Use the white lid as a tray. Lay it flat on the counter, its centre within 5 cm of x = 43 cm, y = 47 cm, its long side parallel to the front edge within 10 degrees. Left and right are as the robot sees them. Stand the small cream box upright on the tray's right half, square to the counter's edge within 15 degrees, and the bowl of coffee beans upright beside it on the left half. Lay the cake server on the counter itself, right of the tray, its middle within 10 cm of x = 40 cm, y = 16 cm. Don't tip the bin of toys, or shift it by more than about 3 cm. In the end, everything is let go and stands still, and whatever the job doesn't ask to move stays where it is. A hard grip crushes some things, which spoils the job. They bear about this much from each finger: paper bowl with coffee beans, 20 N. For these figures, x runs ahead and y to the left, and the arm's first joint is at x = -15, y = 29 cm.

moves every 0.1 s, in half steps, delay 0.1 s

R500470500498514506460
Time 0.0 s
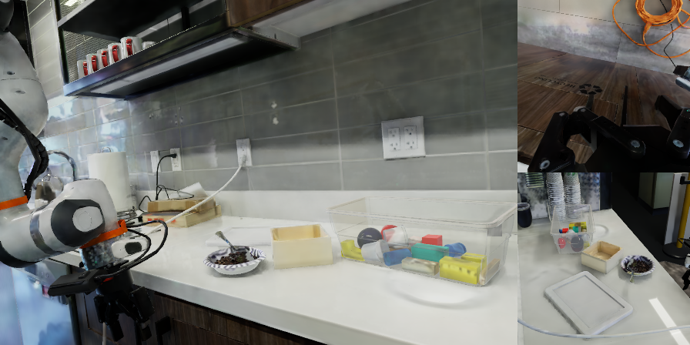C503 R425594417521598493416521549088e382432378

R498438499498526513460
R497388498496546524460
R488344499497562534460
R478316500498572542462
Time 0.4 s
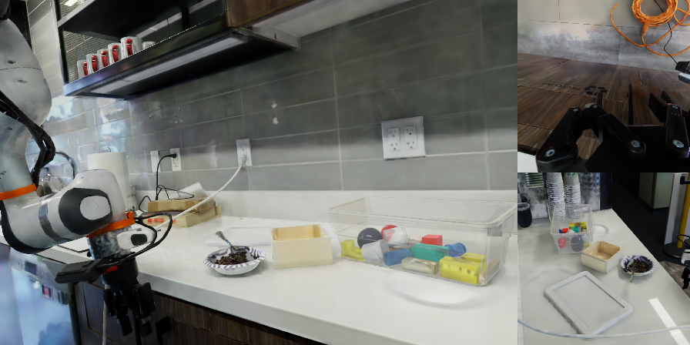C503 R427588417516598488422520559062e384428373

R471304497499576545471
R478314500499578533480
R491328503498578518490
R504348512497580505500
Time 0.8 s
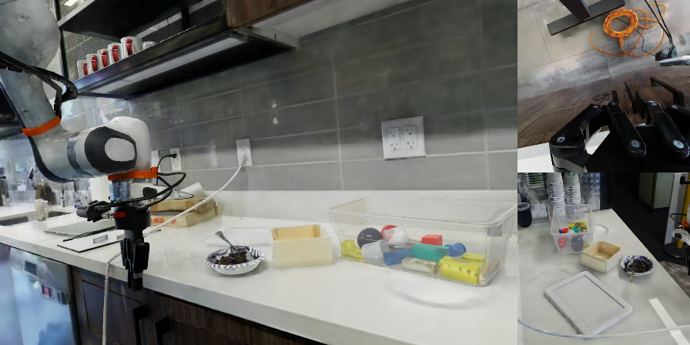C503 R427562420495599486447509584029e395416351

R517360521492582497500
R535378531490582493500
R549392538489584491500
R563412547493584488500
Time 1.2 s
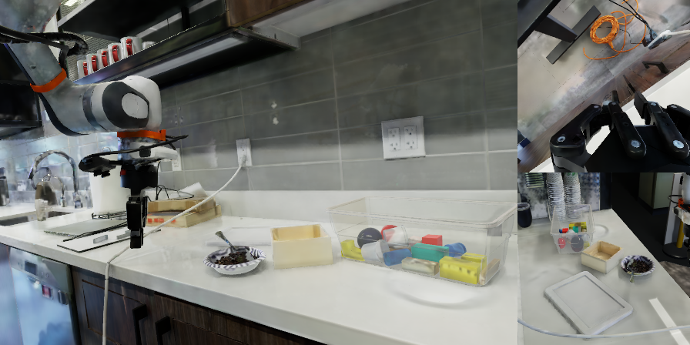C503 R431540426489599488490511599029e402413338

R570430554494584487500
R579450565496584488500
R585468574498584489500
R593486584498584489500
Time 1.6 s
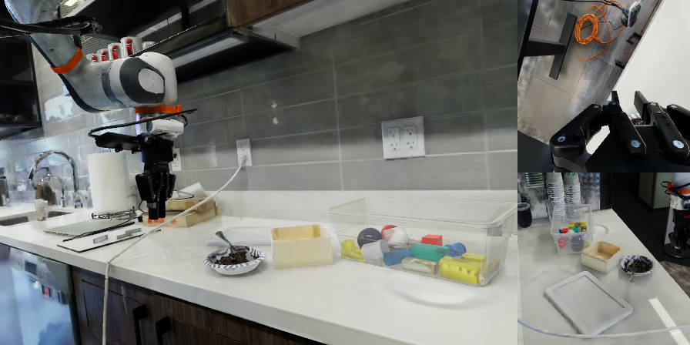C503 R441531434491599494527509596029e402414340

R601496589498584489500
R604502596496584488500
R608504598496584488500
R599504593498576489500
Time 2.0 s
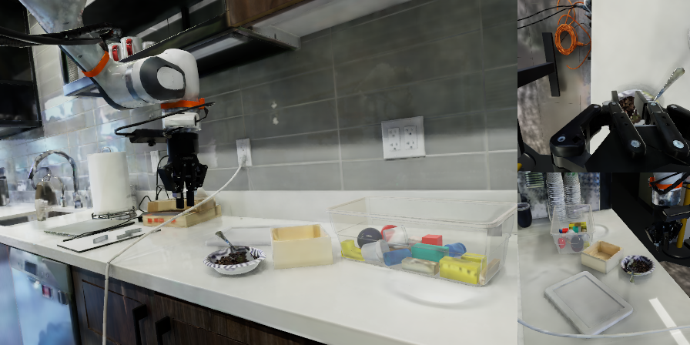C503 R455529447494600499564504577029e399417353

R589504583497570491500
R568504564497554493500
R550502551496544495500
R528500531497528498500
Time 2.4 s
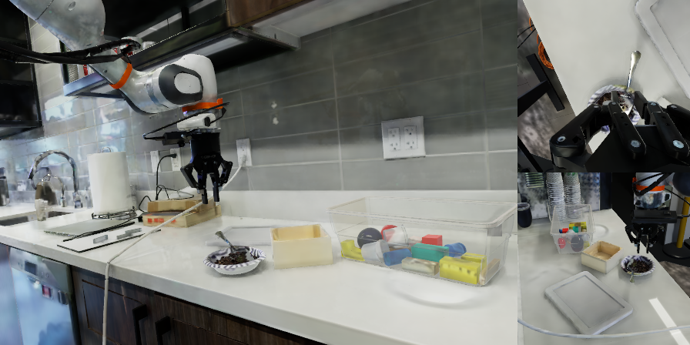C503 R467530458500600501585499553029e397424368

R513498516497518501500
R503496507498510503500
R499494502498508506500
R498494499498506506500
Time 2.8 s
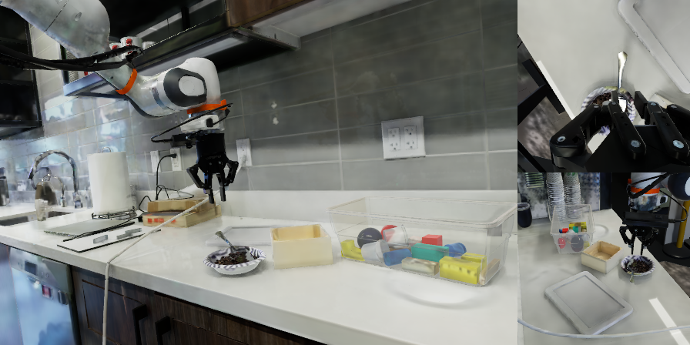C503 R470530461503600500588497547029e396427372

R498494499498506506500
R498496499499506504500
hold
hold
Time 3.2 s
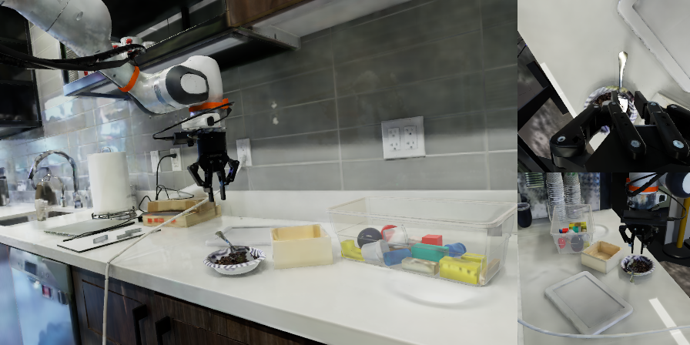C503 R470529461500600500590500544029e397427373

hold
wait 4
R503522499500498500500
R506544499
R513578499500494500500
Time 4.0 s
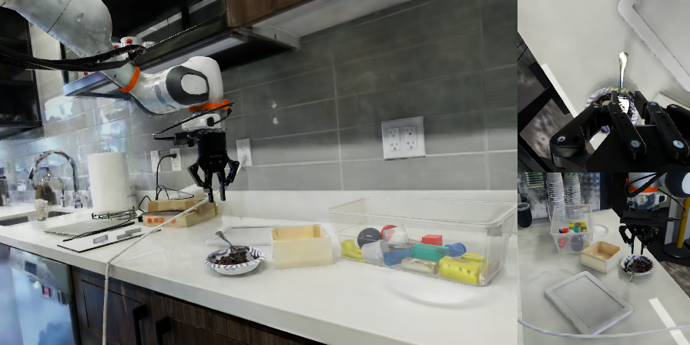C503 R470530461500600499590501543029e397428374

R518606498501490498500
R522618500502488497500
R520618499502488497500
R513598499504490498500
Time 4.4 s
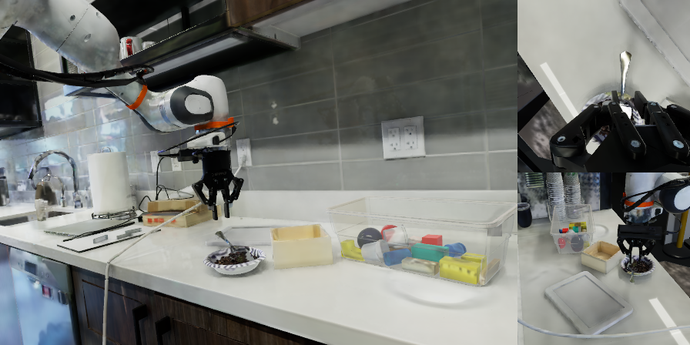C503 R472546461499600498590502544029e398433380

R509576501504492498500
R503558502506492499500
R501550503506492499500
R501534503506492499500
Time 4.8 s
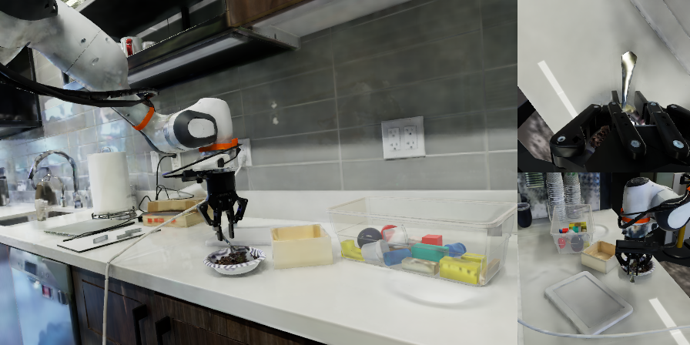C503 R473556461500600497590502544029e398438385

R500520500506492499500
R500510500506492499500
R500504500507492500500
R499504502507494500500
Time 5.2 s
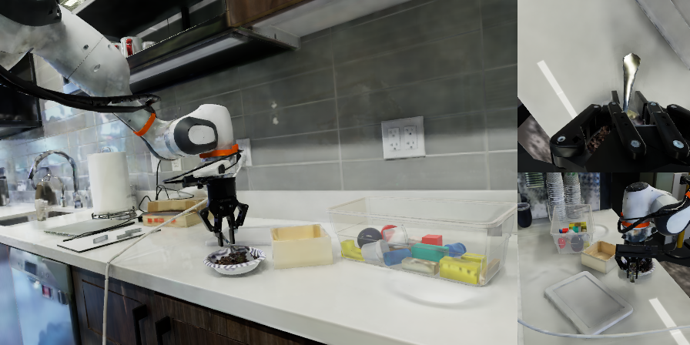C503 R473558461500600497589502545029e399440386

R500504500506494499500
R497502498504494501500
R495500497
R493496496
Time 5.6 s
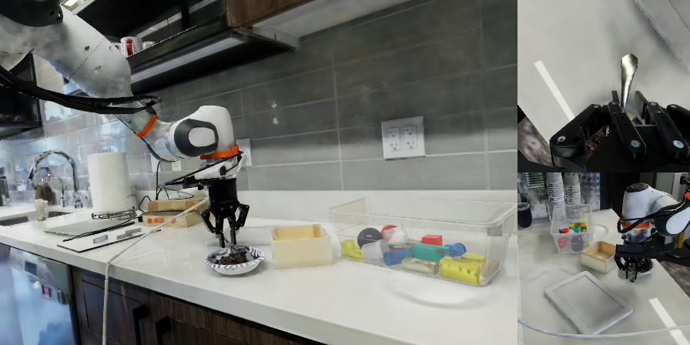C503 R474559461500600499588500547029e399440386

R495494497
R494494498
R497496498
hold
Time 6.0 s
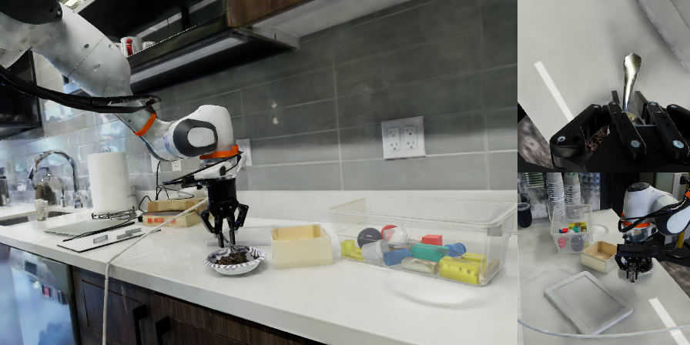C503 R473559461500600500588500548029e399439385

hold
hold
hold
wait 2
R502500501499500497472
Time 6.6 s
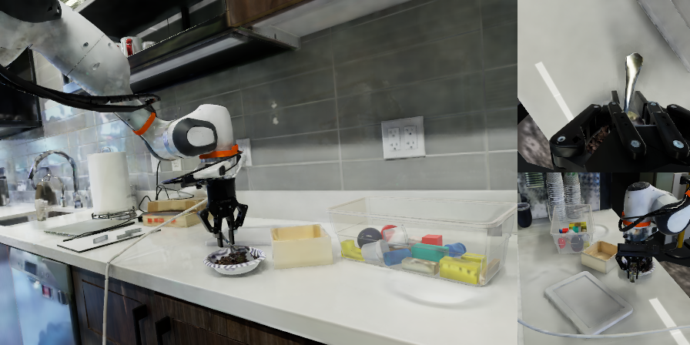C503 R473559460499600500588501548029e399438384

R502500501499500497472
R502502501498500499475
R500502500498500499484
R500502500498500499491
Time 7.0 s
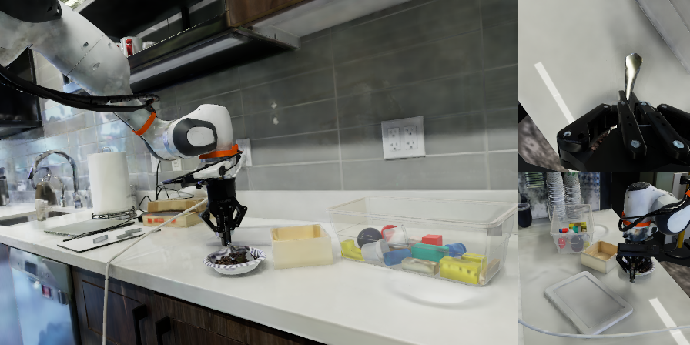C503 R473559461500600500588500548009e399438384

R500502500498500499491
R500502500498500499491
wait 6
R503480499
R503458499
R507424493
R510394485
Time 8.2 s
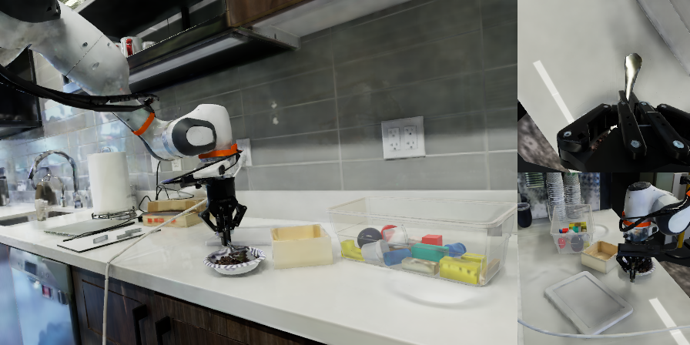C503 R474557461502600500587499549009e399437383

R532400437497498501491
R555420392494494501491
R573456354493490500491
R578484333493486503491
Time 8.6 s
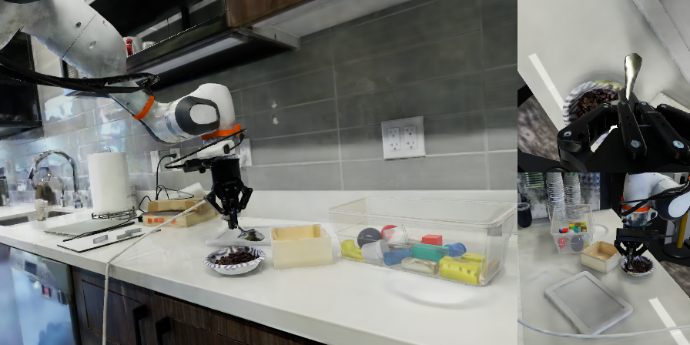C503 R481546454505600497586497550009e399433379

R577498330493482503491
R579502334496480499491
R579510341497480498491
R578518348497478498491
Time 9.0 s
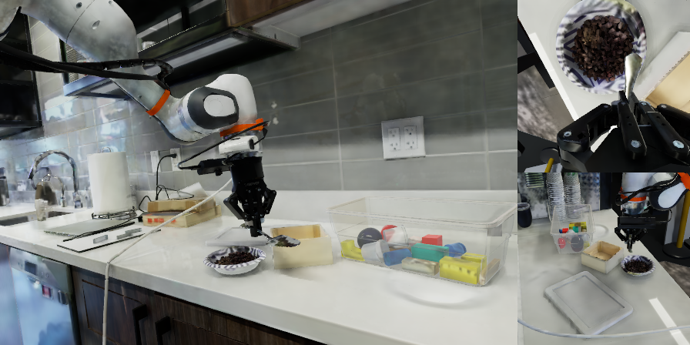C503 R495547428506599491583500556009e403429373

R560544381500482500491
R543568414502488501491
R523574455504492501492
R510576485504496501492
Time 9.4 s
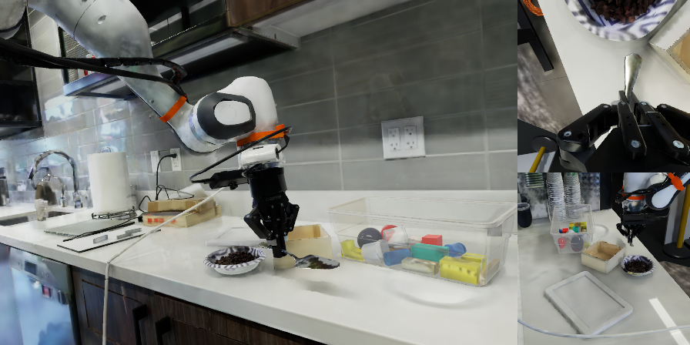C503 R504554409508599488579501562009e408428371

R506562502
R507550507
R510528507
R513512506506498499492
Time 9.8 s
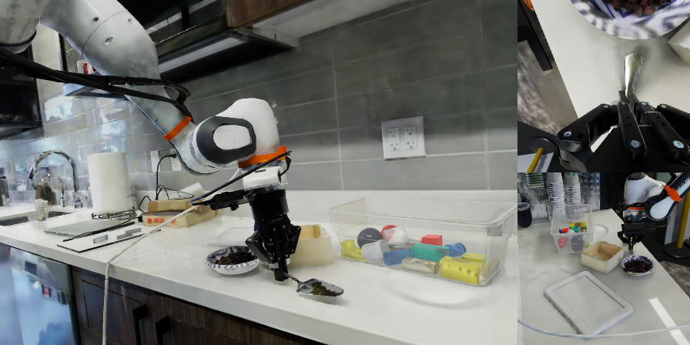C503 R504564408508599488578502563009e410432375

R513500506507498500492
R513496506507498500492
R510496507506500502492
R510496507506500502492
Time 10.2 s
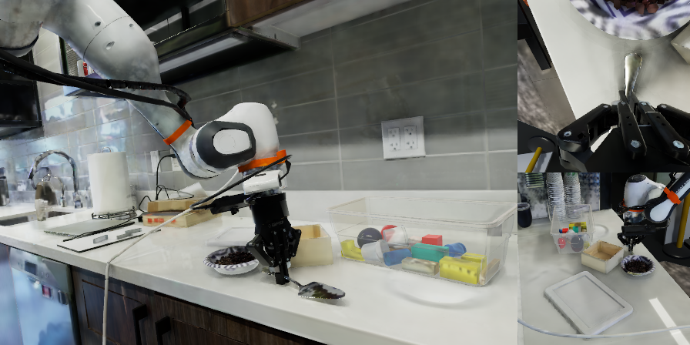C503 R504565408508599488577501563009e410433376

R508496506506500502492
R507498504
R502498504
R499498504
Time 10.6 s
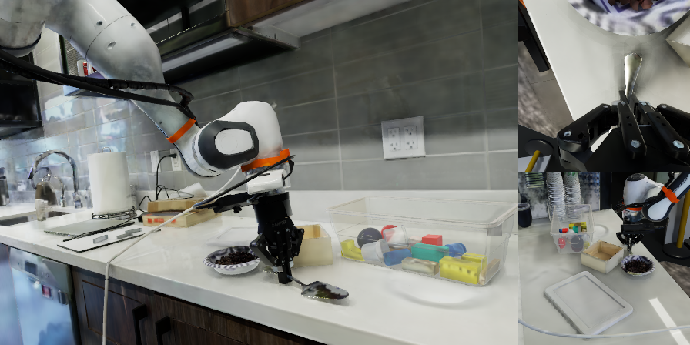C503 R506565408508599490578500563009e411433376

R497498505
R495498504
R496498502
hold
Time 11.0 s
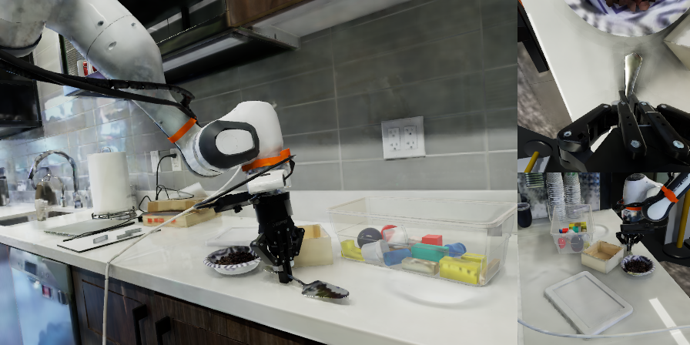C503 R506565408508599490577500563009e411433376

hold
hold
R497498498500500500519
R497498498500500500519
R497498498500500500518
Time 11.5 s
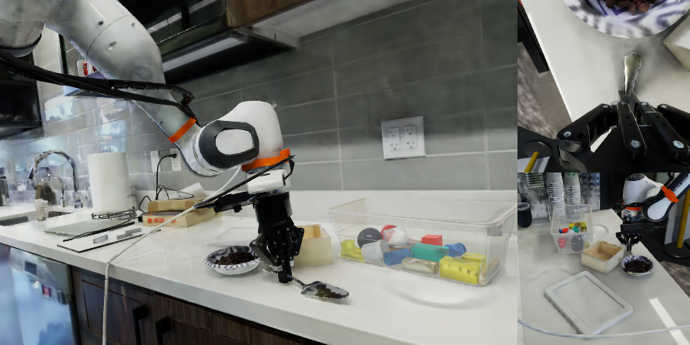C503 R506565409508599490577500563014e411433376

R497500498500500500509
R498500496
R498500496
R498500496
R498500496
R498500496
hold
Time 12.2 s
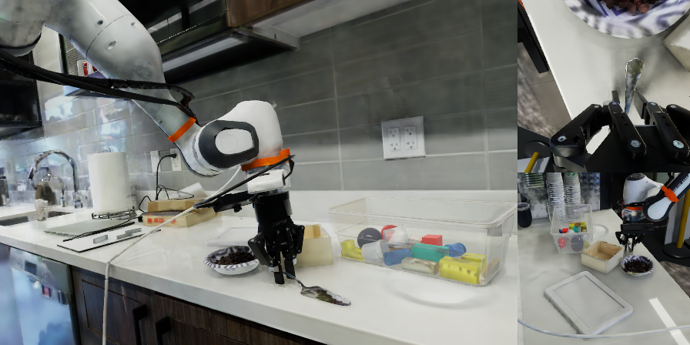C503 R506565409508599491577500563028e411433376

hold
R500468500
R502436501
R501422503501478496500
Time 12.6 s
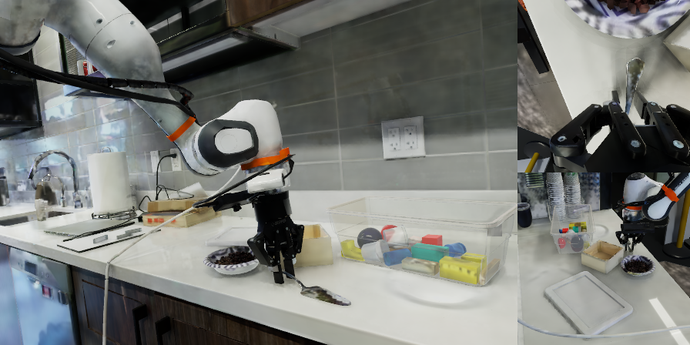C503 R506563409508599491577499563028e411432375

R496420502499458494500
R490430501500440493500
R490440501502430489500
R492448504503424488500
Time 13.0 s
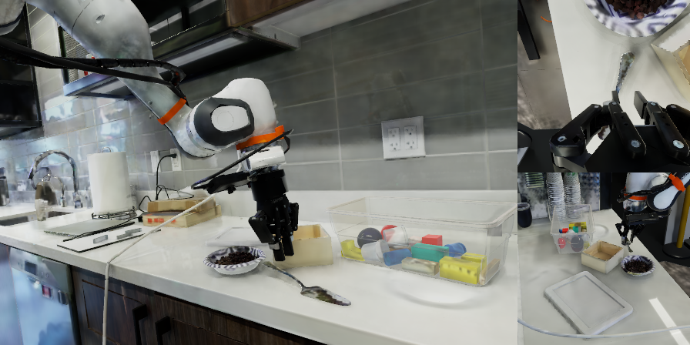C503 R506553410513599494562496578028e409426368

R494452508503422488500
R494458516504422486500
R496460521504422486500
R494466527504420486500
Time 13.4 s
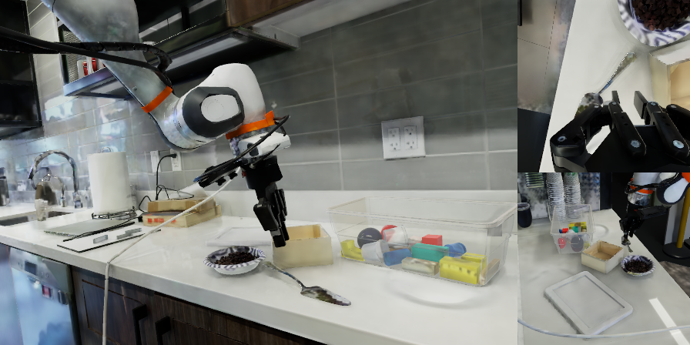C503 R506546412520598503528491596028e408421359

R497470529503420485500
R501476532503420485500
R502480533504422483500
R503486538506422484500
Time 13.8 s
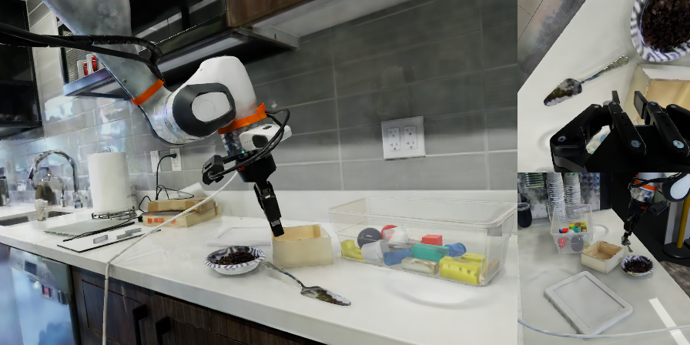C503 R504542418523596514486489598028e408418353

R504492541504422486500
R504496544504422486500
R507498548503424485500
R510498553504424483500
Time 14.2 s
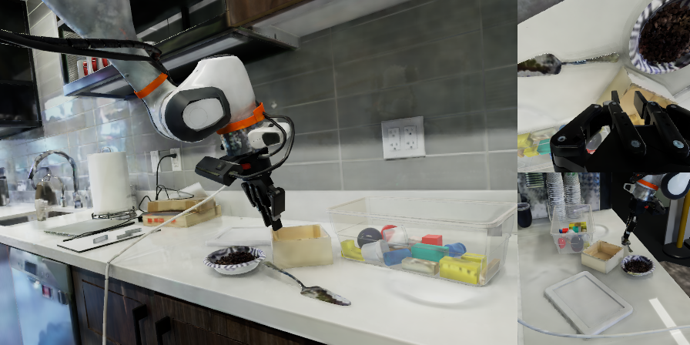C503 R503541424520594526448488584028e410418351

R513498557504424483500
R514502558503424485500
R514508558502422487500
R515514560502422487500
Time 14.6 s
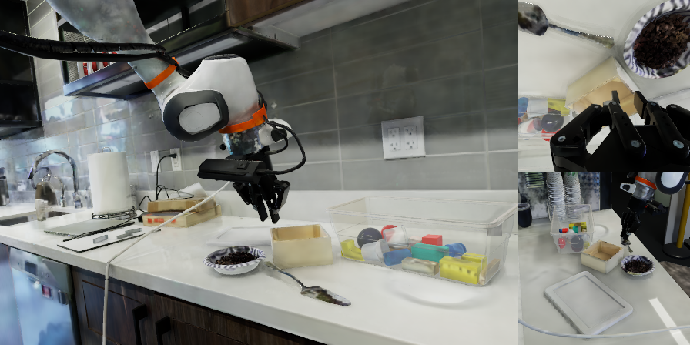C503 R501538432515591538415492553028e411418351

R515518560501422488500
R516520559502430489500
R515522556501436491500
R515522546501450496500
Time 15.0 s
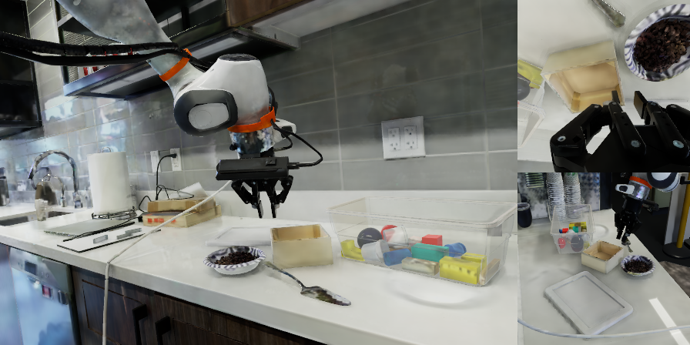C503 R501537438508590543402498521028e414420353

R516522537499462497500
R516522527500478500500
R516522520499488502500
R513522516501494503500
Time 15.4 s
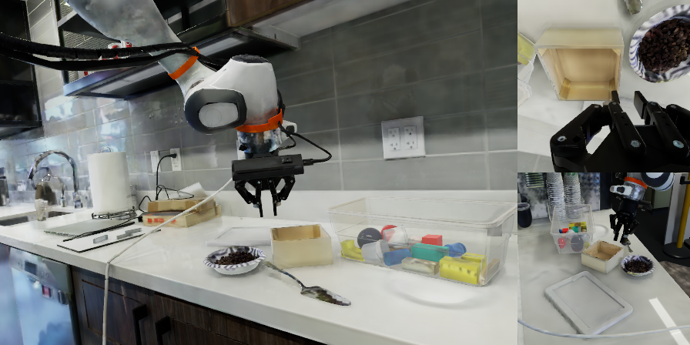C503 R501537442503590544400502503028e416421355

R511522512
R511522512
R512522511
R511520509
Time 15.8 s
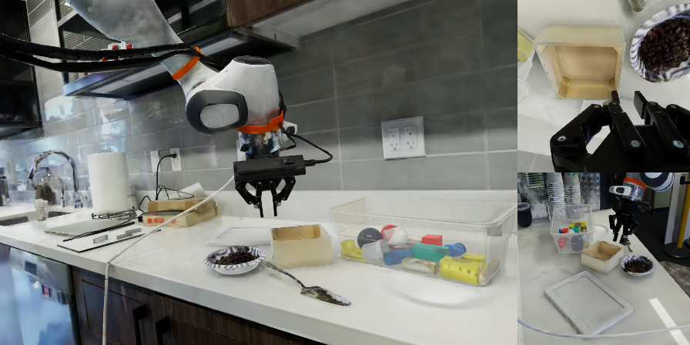C503 R502538442502590544400502501028e417422356

R510516507
R506508506
hold
R499496502
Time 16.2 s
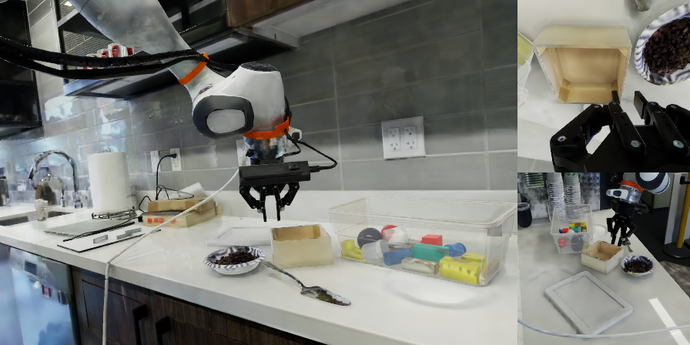C503 R503541443501590544400500501028e418424358

R497494498
R497496498
R496496495
R496496495
R496496495
R496496495
R495496497
R495496497
R495498497
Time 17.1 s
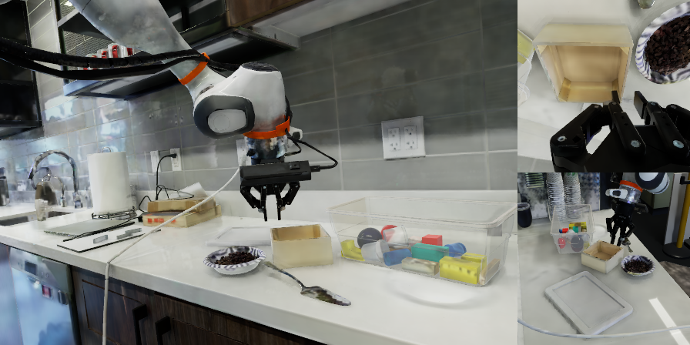C503 R503540444501590544400500501028e419424358

R496500495
R496500495
R496502495
R498502496
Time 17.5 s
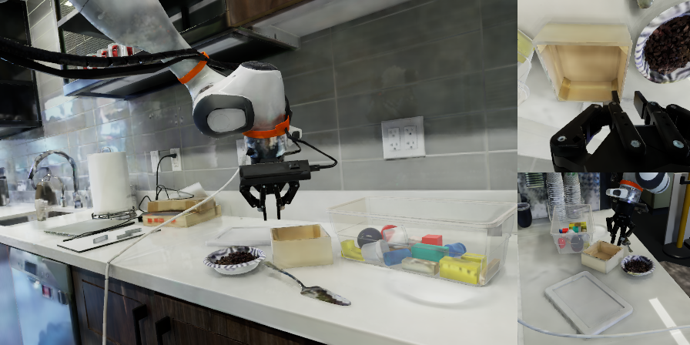C503 R503540444501590544400500501028e418424358

hold
hold
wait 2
R500520500
R500542500
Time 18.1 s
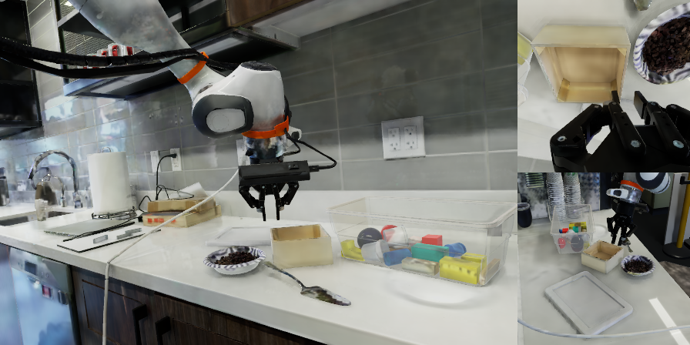C503 R503540443500590544400500501028e418424358

R502556501
R505568503
R512568508
R514566507
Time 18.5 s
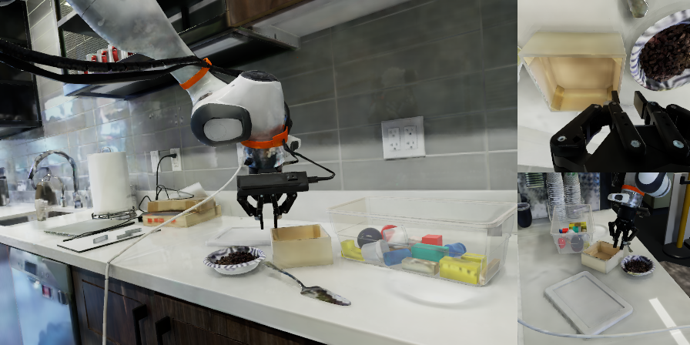C503 R501546442499589545400498501028e419425359

R516562508
R518558509
R519544511
R519530511
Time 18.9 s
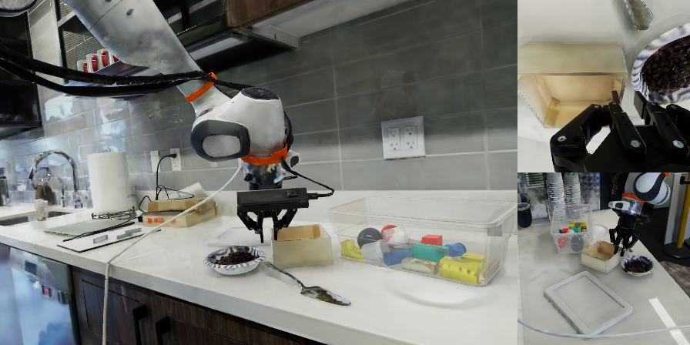C503 R500553442499590544400498501028e421427362

R521518512
R522512514
R522510514
R522510514
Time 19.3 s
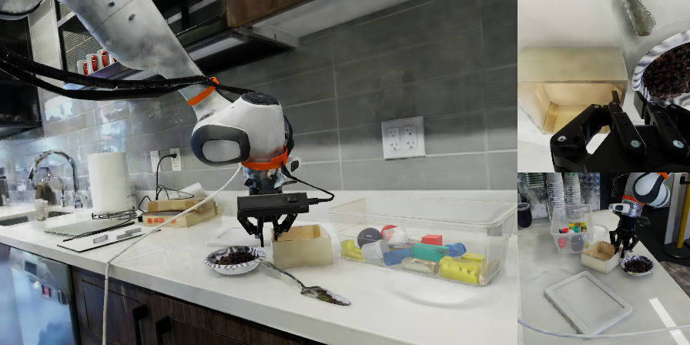C503 R500555442499590544400498501028e422428363

R518510512
R513510509
R508508506
R503504502
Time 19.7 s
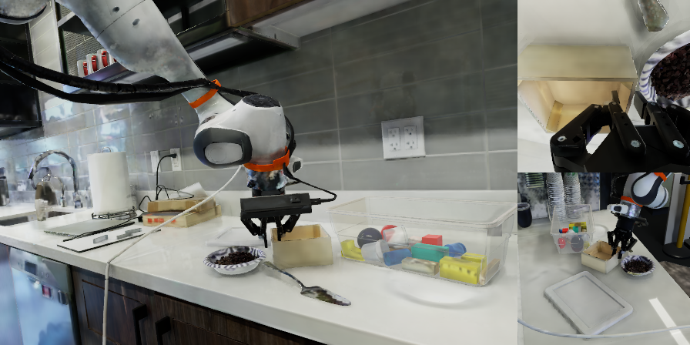C503 R502556443501590544400500501028e423429364

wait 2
R498496499
R498496499
R497496498
R497496498
R497496498
R497496498
R497496498
R497496498
R497496498
R497496498
R497498498
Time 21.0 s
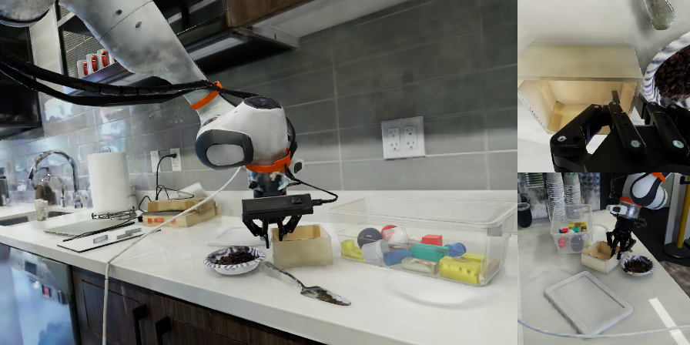C503 R503557444501590544400501501028e424430365

R497500498
R495500497
R495502497
R495502497499502502473
R495502497499502502473
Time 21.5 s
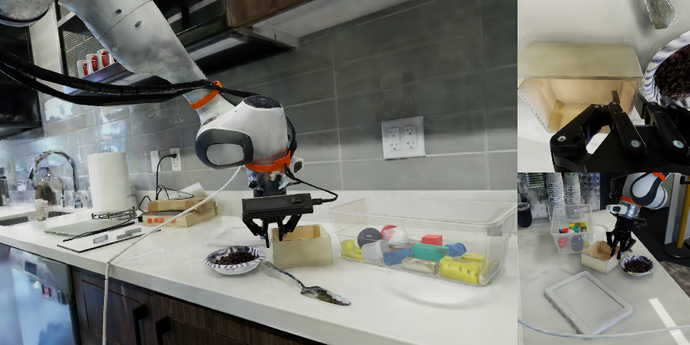C503 R503556444501590544400501501026e424430365

R497500498499502502476
R498500499499502502486
R497498501499502502494
R499498502499502502495
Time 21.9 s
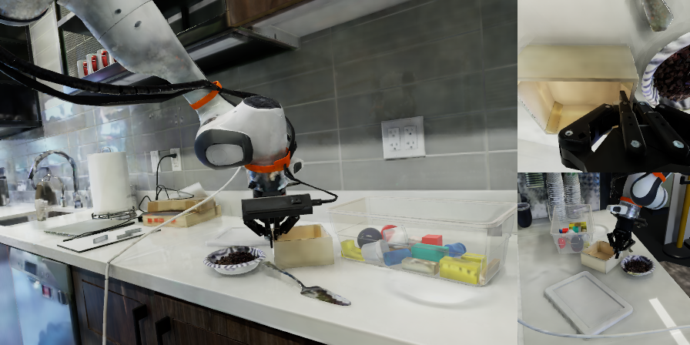C503 R503557443501590544400500501006e424429365

R499498502499502502495
hold
hold
hold
hold
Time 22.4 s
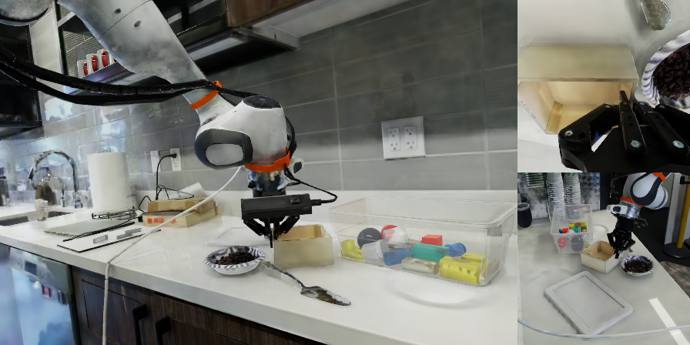C503 R503556443501590544400500502006e423429365

hold
hold
R498478499
R497458498
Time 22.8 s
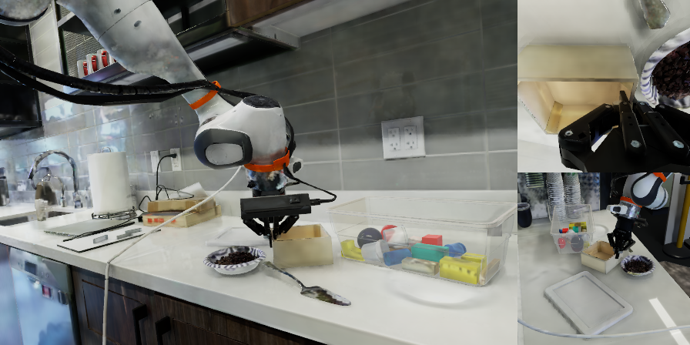C503 R502556444501590544400500502006e423429365

R491446521
R484442542
R478458572
R479474597
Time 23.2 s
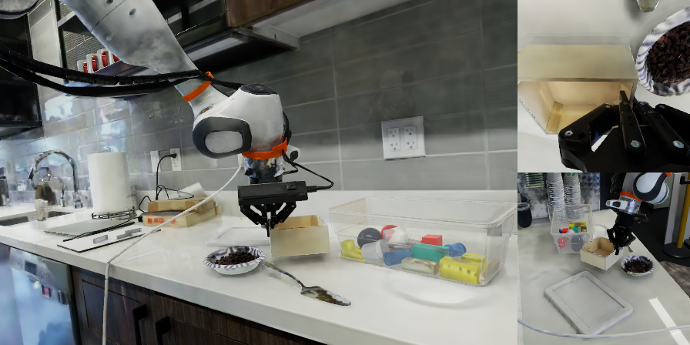C503 R501549447500590543400499502006e421427363

R486488618501504498495
R495498629499510497495
R505506643499518497495
R514512651499526497495
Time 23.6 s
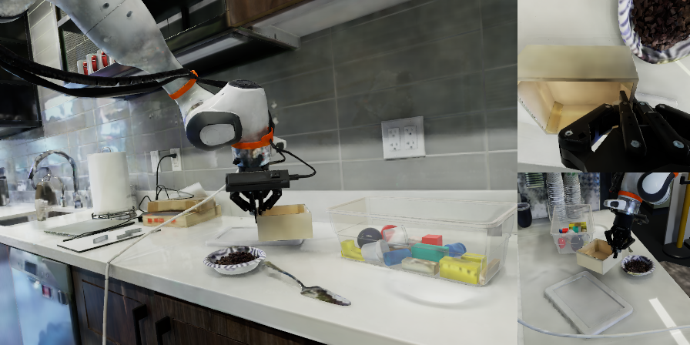C503 R495544462500590544400498504006e418429367

R520512658499532494495
R522514661500534493495
R522520661500536493495
R522526661500536493495
